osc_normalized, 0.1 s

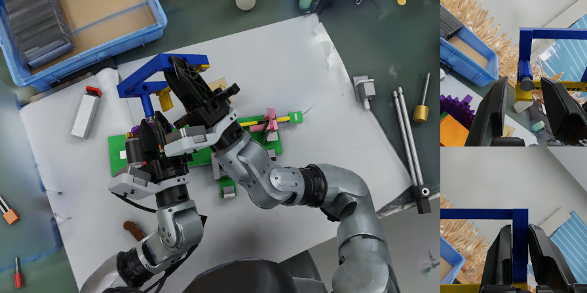R 368 4 306, 84 36 40, -7 -68 73, 14. L 327 60 215, 100 -3 6, -6 -68 73, 33. Camera 155 4 824, 17 -5 -98, -30 -95 0

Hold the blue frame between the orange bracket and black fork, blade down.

[0.000, 0.000, 0.000, 0.000, 0.000, 0.000, 1.00, 0.010, 0.000, 0.000, 0.000, 0.000, 0.000, 0.17]
